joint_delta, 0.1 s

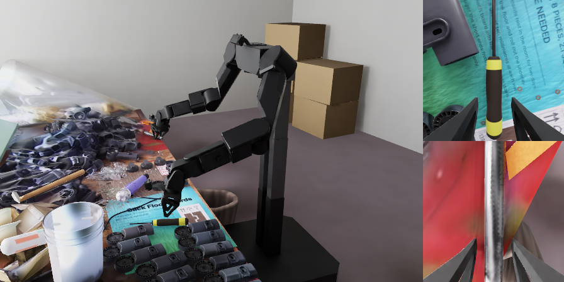R joints -14 36 4 -57 -53 -45 47, 474 -588 15, 16 -33 -93, -90 -44 0, 43. L joints 41 -38 -51 51 54 -10 -54, 642 376 63, 27 -7 -96, -27 -96 0, 41. Torso joints 20. Base. Camera 900 1607 796, -31 -89 -34, -94 33 0

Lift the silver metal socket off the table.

R500500500500500500500457 L500498501504502503494501 B500500500
